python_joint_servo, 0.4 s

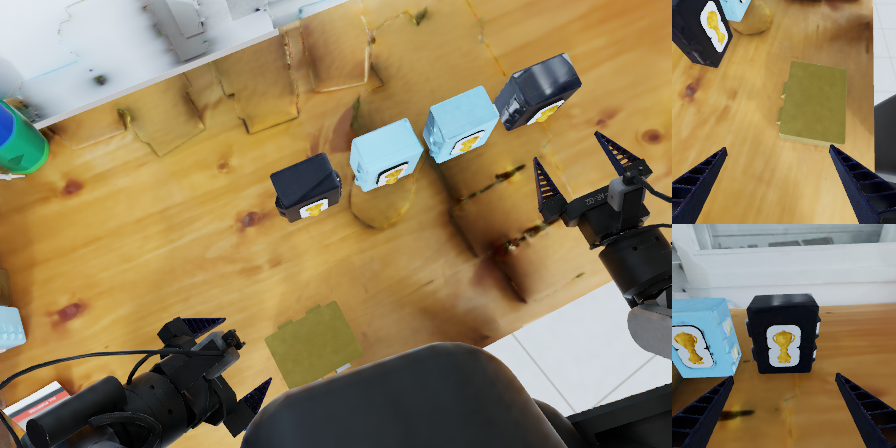R joints 0 -68 61 -80 102 59 82, 329 -440 75, 98 9 -17, 9 -100 0, 103. L joints 21 35 -8 -140 56 70 136, 195 109 106, 23 -64 -74, -93 -36 2, 103. Camera 167 -16 1016, 17 -6 -98, -31 -95 0
right.servo_j([0.006, -1.195, 1.071, -1.392, 1.776, 1.025, 1.438])
right.gripper.move(0.103)
left.servo_j([0.366, 0.614, -0.138, -2.437, 0.983, 1.225, 2.370])
left.gripper.move(0.103)

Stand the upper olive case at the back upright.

left.servo_j([0.331, 0.674, -0.327, -2.362, 0.996, 1.109, 2.524])
